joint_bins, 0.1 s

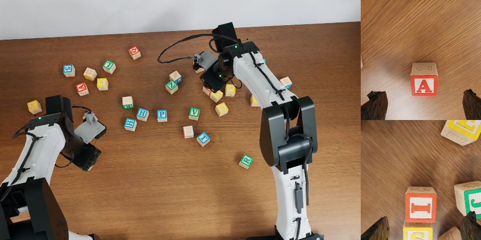R joints 13 135 112 -49 -10 -30, 507 -95 72, 25 24 -94, 70 -71 1, 51. L joints 9 96 59 -52 0 46, 278 295 68, 1 0 -100, -59 -81 0, 67. Camera 36 15 924, 37 -1 -93, -5 -100 -1

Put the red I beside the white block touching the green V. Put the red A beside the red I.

128 131 126 133 128 129 126 128 132 124 136 129 130 169
